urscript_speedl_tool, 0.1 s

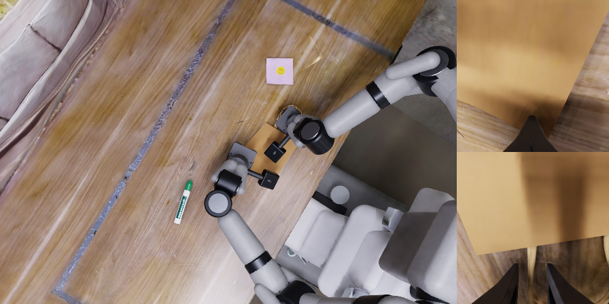R 190 1358 221, 10 99 11, -75 0 66, 21. L 39 1354 138, 14 95 29, -41 32 -86, 0. Camera 1375, 0 99 11, 100 0 0

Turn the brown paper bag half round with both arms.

speedl(in_tool([0.006, 0.000, -0.001, 0.00, 0.00, 0.00]), a=5) # right
rq_move(212) # right
speedl(in_tool([0.000, 0.000, 0.000, 0.00, 0.00, 0.00]), a=5) # left
rq_move(255) # left
